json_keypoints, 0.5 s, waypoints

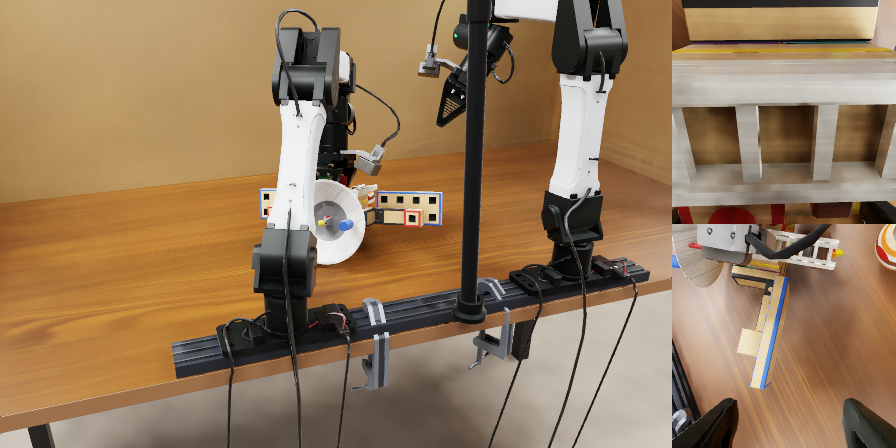R 284 -144 239, -1 56 -83, 83 -45 -32, 50. L 311 75 93, -27 11 -96, -74 62 28, 63. Camera -722 420 517, 87 -30 -40, -33 -95 -1
{"right": {"points": [285.5, -211.3, 338.3, 255.3, -127.9, 250.2, 313.5, -159.7, 228.0]}, "left": {"points": [343.5, 62.0, 207.7, 280.5, 100.7, 104.4, 341.8, 49.1, 81.4]}}

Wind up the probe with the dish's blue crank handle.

{"right": {"points": [274.7, -139.7, 321.4, 233.1, -43.6, 253.2, 282.1, -75.5, 214.4]}, "left": {"points": [303.1, 106.0, 269.3, 267.8, 122.7, 153.8, 303.7, 100.2, 147.5]}}
